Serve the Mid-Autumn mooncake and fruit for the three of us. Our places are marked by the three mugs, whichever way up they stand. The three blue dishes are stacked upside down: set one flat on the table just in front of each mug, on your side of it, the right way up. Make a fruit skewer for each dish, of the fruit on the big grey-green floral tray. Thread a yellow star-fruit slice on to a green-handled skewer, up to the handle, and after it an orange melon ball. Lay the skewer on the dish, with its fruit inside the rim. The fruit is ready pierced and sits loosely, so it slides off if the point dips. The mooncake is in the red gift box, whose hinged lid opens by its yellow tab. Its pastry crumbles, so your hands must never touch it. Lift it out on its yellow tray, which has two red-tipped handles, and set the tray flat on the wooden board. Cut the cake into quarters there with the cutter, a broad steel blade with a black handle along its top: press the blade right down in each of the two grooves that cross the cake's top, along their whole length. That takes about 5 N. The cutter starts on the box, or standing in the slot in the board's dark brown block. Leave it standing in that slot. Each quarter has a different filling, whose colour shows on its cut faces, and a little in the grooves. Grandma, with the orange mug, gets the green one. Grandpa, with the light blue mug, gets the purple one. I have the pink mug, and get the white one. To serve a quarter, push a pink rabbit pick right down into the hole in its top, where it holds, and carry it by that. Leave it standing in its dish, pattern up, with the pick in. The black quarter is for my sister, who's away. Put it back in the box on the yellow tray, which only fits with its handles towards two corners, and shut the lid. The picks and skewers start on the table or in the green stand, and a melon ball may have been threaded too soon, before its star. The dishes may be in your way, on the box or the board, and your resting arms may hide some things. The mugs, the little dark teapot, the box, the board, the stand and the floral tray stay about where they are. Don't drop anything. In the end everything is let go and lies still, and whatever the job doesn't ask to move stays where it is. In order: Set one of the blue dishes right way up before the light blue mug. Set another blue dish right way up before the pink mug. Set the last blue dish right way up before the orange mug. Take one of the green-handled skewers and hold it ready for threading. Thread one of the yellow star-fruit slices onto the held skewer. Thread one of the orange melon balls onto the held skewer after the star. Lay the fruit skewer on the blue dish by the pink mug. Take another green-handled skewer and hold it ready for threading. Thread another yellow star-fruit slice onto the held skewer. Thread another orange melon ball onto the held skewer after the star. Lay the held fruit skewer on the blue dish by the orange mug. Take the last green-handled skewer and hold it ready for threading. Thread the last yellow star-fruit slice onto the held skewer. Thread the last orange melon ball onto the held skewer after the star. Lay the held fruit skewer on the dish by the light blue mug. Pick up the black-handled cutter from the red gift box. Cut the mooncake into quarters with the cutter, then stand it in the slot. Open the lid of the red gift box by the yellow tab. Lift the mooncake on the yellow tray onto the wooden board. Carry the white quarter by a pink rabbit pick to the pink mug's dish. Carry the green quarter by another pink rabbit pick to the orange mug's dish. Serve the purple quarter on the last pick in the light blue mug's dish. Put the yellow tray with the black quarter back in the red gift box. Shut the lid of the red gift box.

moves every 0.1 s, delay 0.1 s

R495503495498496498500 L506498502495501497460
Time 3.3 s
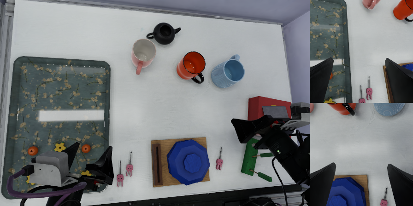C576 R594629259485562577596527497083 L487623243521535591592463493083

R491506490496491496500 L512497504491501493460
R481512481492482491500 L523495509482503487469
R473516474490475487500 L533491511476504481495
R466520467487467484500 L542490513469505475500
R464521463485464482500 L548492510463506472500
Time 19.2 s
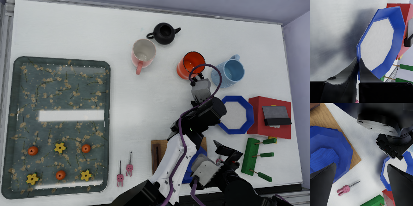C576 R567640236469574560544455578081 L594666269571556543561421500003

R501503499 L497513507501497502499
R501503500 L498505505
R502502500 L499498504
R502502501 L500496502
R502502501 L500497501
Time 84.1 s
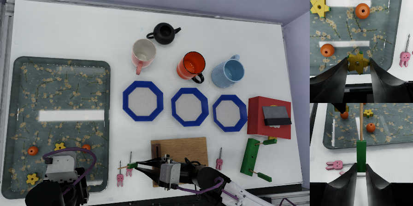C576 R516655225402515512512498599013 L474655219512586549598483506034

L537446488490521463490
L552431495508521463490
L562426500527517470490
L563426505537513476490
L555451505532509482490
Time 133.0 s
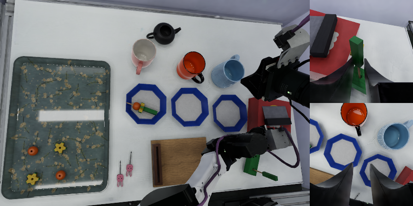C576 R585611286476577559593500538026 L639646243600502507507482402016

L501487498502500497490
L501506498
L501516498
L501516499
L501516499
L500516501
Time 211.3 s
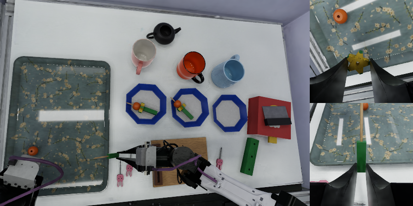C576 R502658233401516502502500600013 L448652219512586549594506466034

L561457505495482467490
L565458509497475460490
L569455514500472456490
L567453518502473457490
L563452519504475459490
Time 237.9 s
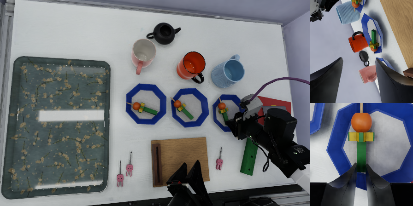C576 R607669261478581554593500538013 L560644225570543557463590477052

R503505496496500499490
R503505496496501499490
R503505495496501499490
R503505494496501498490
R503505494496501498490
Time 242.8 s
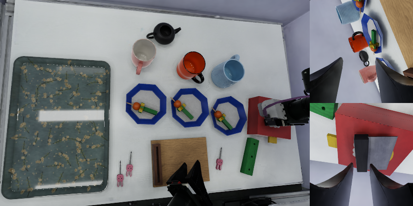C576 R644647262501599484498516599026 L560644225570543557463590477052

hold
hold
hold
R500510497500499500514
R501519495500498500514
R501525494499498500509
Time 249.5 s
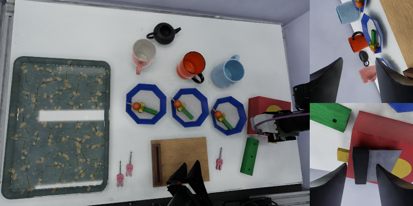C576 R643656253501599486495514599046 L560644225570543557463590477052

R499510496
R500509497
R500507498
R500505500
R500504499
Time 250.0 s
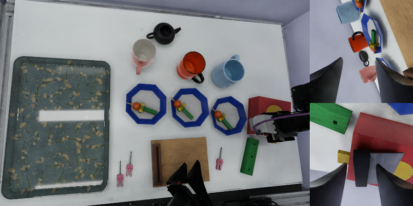C576 R643657252501599485495515599046 L560644225570543557463590477052

R500504499
R500503499
hold
hold
hold
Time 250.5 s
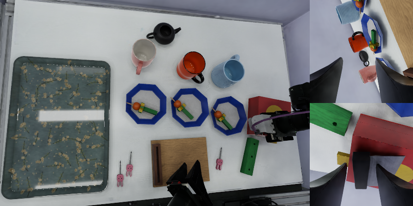C576 R643658252501599484495516599046 L560644225570543557463590477052

hold
R500499499500500499460 L501498501502500499500
R500499499500500500460 L502497501504500498500
R500499499500500500466 L503496502506500497500
R499499500500500500475 L505495503507499496500
R500499500500500500475 L506493504508499496500
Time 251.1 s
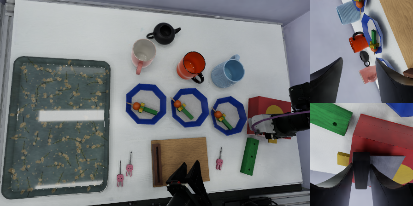C576 R643658252501599484495516599026 L560645225570542558463591480052

R500499500500500500475 L506490504509499495500
L506488504510499494500
L506487504512499494500
R500493500 L507486504512499493500
R500487499 L507485505513499493500
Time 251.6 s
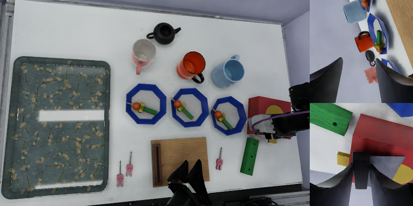C576 R643658252501599484495516599026 L562645226571534561465593488052

R500480499 L507483505513499492500
R500474500 L507482505513499492500
R497465501 L509480506516498491500
R493460498501501500490 L512478507518498490500
R471464491502506500490 L513479507516498490500
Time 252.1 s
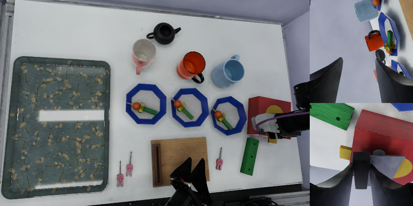C576 R642651253501599484495516599026 L565643229573522565469595502052

R452472483503511501490 L513478506512499491500
R432478477504516502490 L513476504504499493500
R422479475506521504490 L514477504498499495500
R419484478503528507490 L514482503491499499500
R418489483499533509490 L510489501485499502500
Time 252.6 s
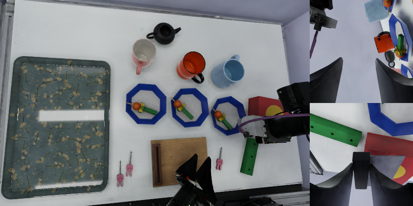C576 R618645247500599487505513599026 L570641230573518566471595507052

R417496493493539513490 L508495501481499504500
R414499503489543515490 L508501501479499505500
R419505508485543517490 L511509502478500506500
R424507508483542518490 L511514503477500507500
R437502507487535517490 L514515509483499505500
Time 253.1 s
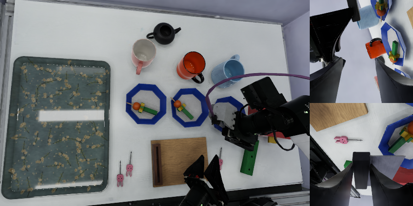C576 R590648246481596478543528586026 L574641231572535560465593488052

R447498509490529515490 L519516513488499503500
R463493507495519512490 L515517510492500502500
R474492507498511510490 L509513506494500502500
R484492505500506508490 L504500502496500499500
R488492505501503506490 L505492502498499497500
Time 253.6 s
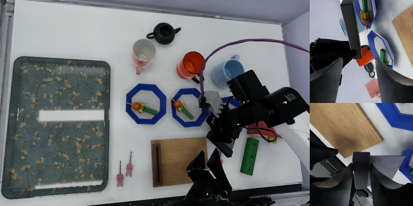C576 R579649246469592476559539571026 L577647233569545557460589479052

R489493505501502506490 L505490502499499496500
R490493505501502506490 L505490503499499496500
R491494505501501505490 L504491502499499497500
R494496503501500504490 L502494502
R497498502 L501498501
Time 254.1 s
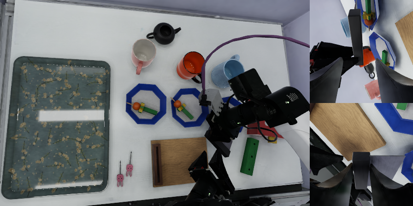C576 R576647247464590477558541570026 L579645234570543557463590478052

hold
hold
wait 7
L505502505
L510504510
L513506513
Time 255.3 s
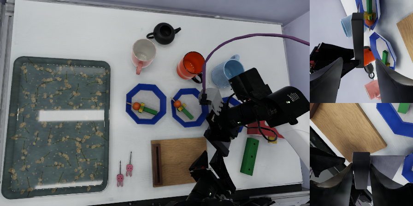C576 R576647247463590477558542570026 L579645235570543557463590477052

L514509513
L514509510
L515507509
L512503506
L508499504
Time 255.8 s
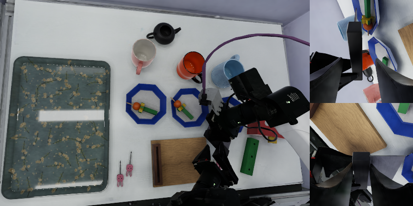C576 R576647248463590477558542570026 L583650239568546557461589475052

L505496501502502498500
L505495501502501498500
L505495501503501498500
L504495501503501498500
L504496501
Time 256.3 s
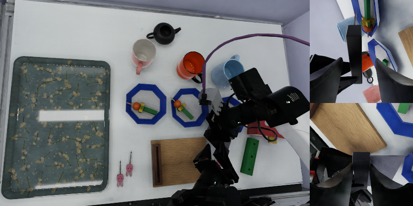C576 R576647248463590477558542570026 L584649240569545557463589476052

L502498500
hold
hold
hold
L499502499
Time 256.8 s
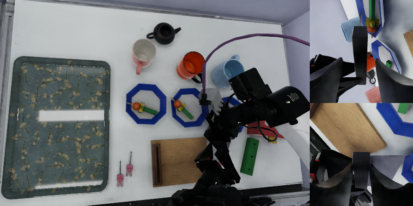C576 R576647248463590477558542570026 L585648240570543557463590478052

L499502499499500501460
L499502499499500501460
L499502499499500501460
L500498500500500499483
L500498500500500499483
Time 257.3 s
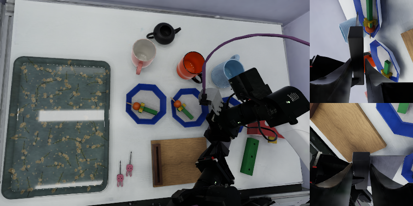C576 R576647248463590477558542570026 L585649240569544557462590477018

L500498500500500499483
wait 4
R500500500500501499535
R500501500500501499535
R500501500500500500532
R500500500
R500500500
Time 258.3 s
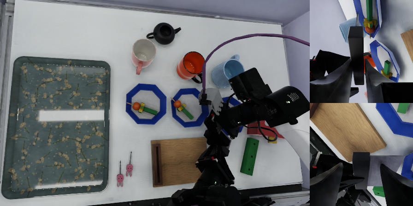C576 R576647248463590477558541570059 L585649240570544557462590477018

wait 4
R505491502
R510482504500501500500
R523480502505507499500
R537481500510512498500
R548491493515518497500 L491496495499499500490
R550492494521521498500 L482492490498498500490
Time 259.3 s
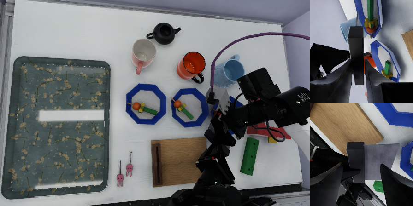C576 R583646247462591484564539566059 L586649238572544554462590478018

R554498492525523497500 L462488494491486499490
R554504498527526497500 L450484496484477497490
R557509503531529497500 L442485500477468496490
R560510506534531496500 L434494502471463497490
R565509507536533495500 L430503502467460499490
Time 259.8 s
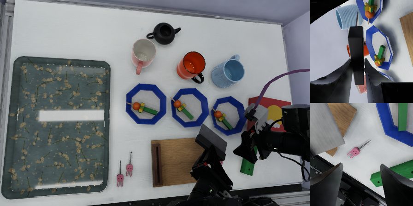C576 R607650237467593518585521549059 L572641236563548561476587457018

R569508508538534495500 L429504502465458499490
R571507509538535494500 L426502502465456499490
R573506508537534494500 L423501500464456499490
R568503508535531494500 L422501496464457499490
R565501508533528494500 L422501492464458499490
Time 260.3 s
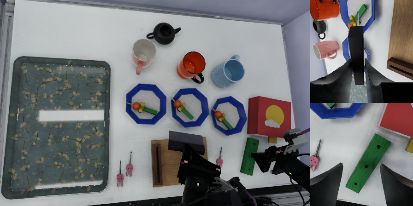C576 R634658232492579561600504507059 L550639240537569562512563423018

R550497509528520494500 L423501488463459499490
R539493511525513494500 L426500484462460498490
R523487514519504494500 L427499482461461498490
R513485515514500495500 L428499479461462498490
R506484514510497495500 L433500476462464498490
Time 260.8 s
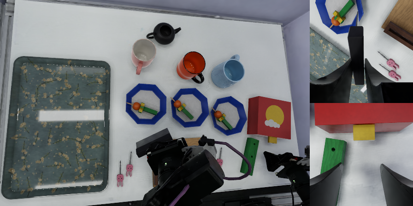C576 R648662231511565575599503484059 L524635242518587547558529424018

R503487512508497496500 L439502474462466498490
R503489510507497496500 L452505472465473499490
R502489509506497496500 L463506473469479500490
R502491507505498497500 L478505473476488501490
R501494505503498498500 L489504475482494501490
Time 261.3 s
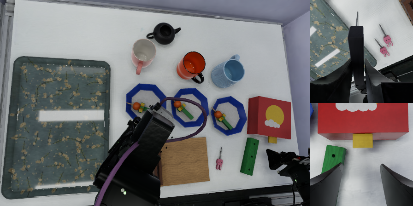C576 R649659234511560579599501486059 L506634241511596526583505444018

R501497503 L495503478486498502490
L496502482489499502490
L496502484490499503490
L496502485490499503490
L495502486491499503490
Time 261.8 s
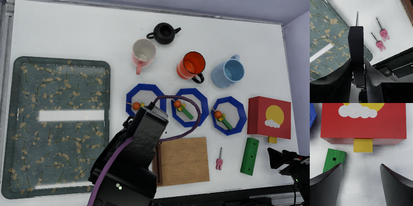C576 R649658235510558581599500488059 L506634239512597521583502445018

L495503487492499503490
L495502489495499502490
L497500493497500501490
L498500497
hold
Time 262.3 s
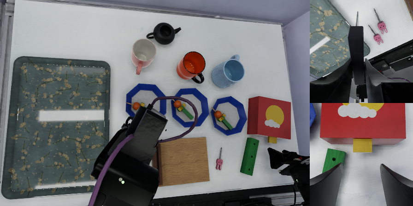C576 R649658234510558581599500487059 L505635235510598514584499446018

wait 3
R501502503
R502505508
R504508514501501499500
R506508520502501498500
R506508521503501498500
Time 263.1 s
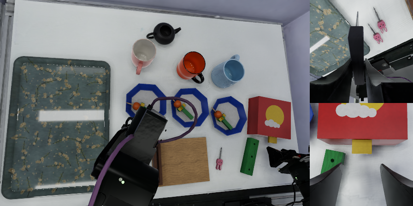C576 R650661237509560579599501488059 L505635235510599514584499446018

R506508519503502498500
R506505517504503498500
R505504516504503498500
R504502511503503498500
R503501507502502498500
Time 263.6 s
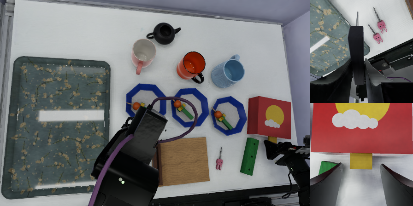C576 R651664242509560580599501488059 L505635235510598514584499446018

R501500503502502498500
R500501502
R500502501
R499503500
R500502500
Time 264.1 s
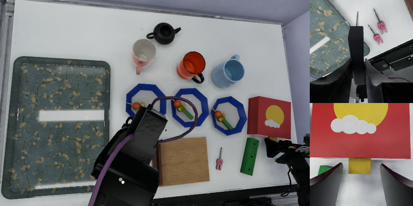C576 R651664243511558581599499487059 L505635236510598515584499446018

hold
hold
hold
hold
hold
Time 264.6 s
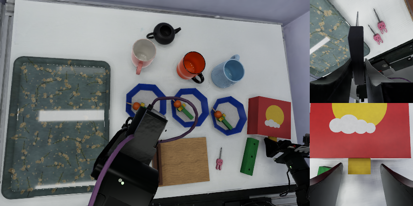C576 R651664243512558581599499486059 L505635235510598515584499445018

hold
R499500500500500501467
R499500500500500501467
R499500500500500501477
R500500499500500500493
R500500499500500500493
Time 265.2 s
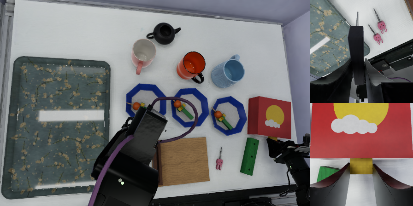C576 R651664243511558581599500486034 L505635235510598515584499445018

R500500499500500500493
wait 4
R500492501496500501490
R500483503491500501490
R501473506486500502490
R502467510483500503490
R503464513483500503490
R503462515484500503490
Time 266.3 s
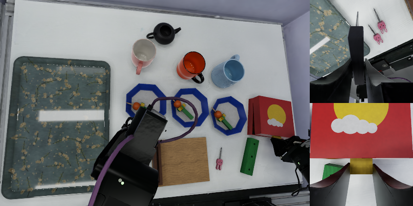C576 R651657245510571569599500486034 L505635235510598515584499445018

R503462518485500503490
R503461521485500502490
R504461525486501502490
R504461528487501502490
R504464528489501502490
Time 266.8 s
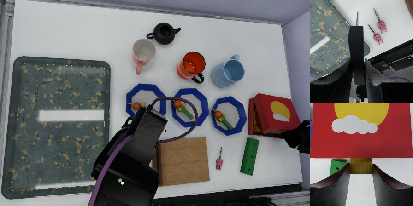C576 R652647250507587549599500487034 L505635235510598515584499445018

R505466527490501502504
R503473521496501501490
R502479516501501500493
R501485510504500499493
R501486509504500499493
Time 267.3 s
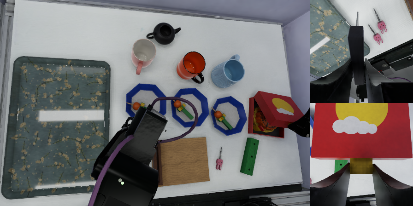C576 R653642255505592538599500487034 L505635235510598515584499445018

R501486509504500499490
R500486509504500499490
R501487509504500499490
R501489510505500499490
R501492509505500499504
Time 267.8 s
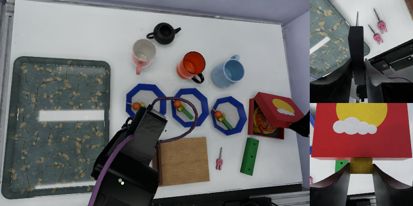C576 R653639255506593538599500486034 L505635235510598515584499445018

R501495508504500499500
R501496507504500499490
R501497505
R501498504
R501498504
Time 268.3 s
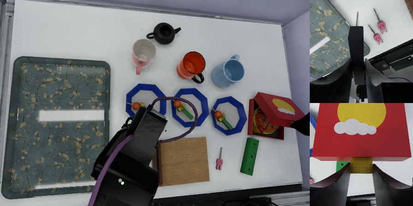C576 R653639256506592539599500486034 L505635235510598515584499445018

R501498504
R501498504502499500518
R501499504502499500518
R500500500500499500516
R496509487494500502500
R494514482491500503500
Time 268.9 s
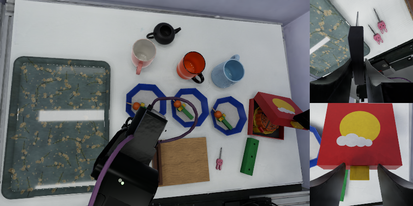C576 R655635262508587549599498486051 L505635235510598515584499445018

R494514482490500503500
R495514482491500503500
R495515483498500501500
R496515486506500500500
R498512489519500497500
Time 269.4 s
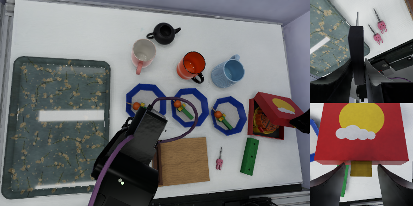C576 R652641255506591542599500486051 L505635235510598515584499445018

R502503498531500494500
R506500504539500492500
R509498509543500491500
R510496513544499491500
R510494514544499491500
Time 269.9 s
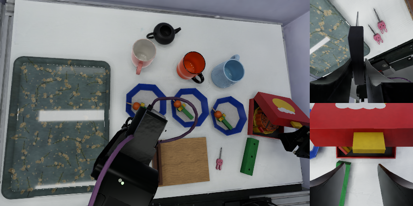C576 R650649247509571570599502485051 L505635235510598515584499445018

R511492526536499492500
R512492536528499493500
R513475547520499494500
R513462548515500496500
R511452549511500497500
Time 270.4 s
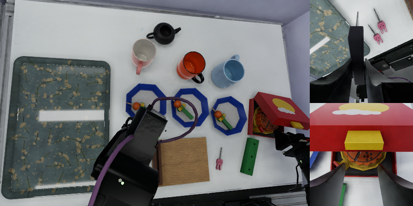C576 R651653253510552585599501487051 L505635235510598515584499445018

R514442553511501496500
R516452552508503497500
R515463550506503498500
R514473546505503498500
R514478542504503498500
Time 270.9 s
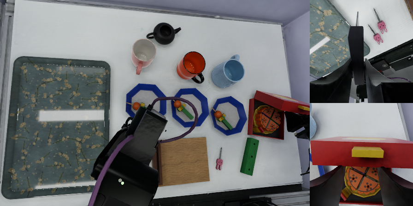C576 R653639270509546588599501489051 L505635235510598515584499445018

R513483539504503498500
R513484539505503498500
R511487529505503498500
R509487521505503498500
R508486515506503498500
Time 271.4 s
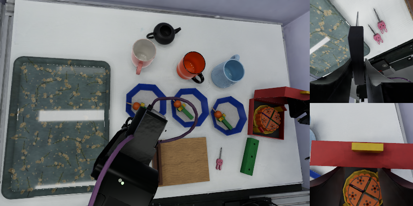C576 R655638279509548587599501489051 L505635235510598515584499445018

R508484514506503498500
R508484514506503498500
R508484514506503498500
R507486512506502498500
R506489509505502498500
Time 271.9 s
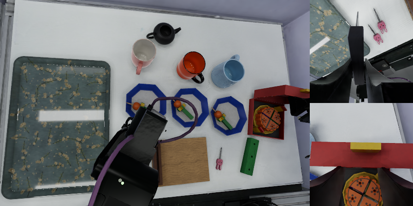C576 R656637281511546588599501487051 L505635235510598515584499445018

R504492505504501498500
R502495503
R501497502
R500499500
hold
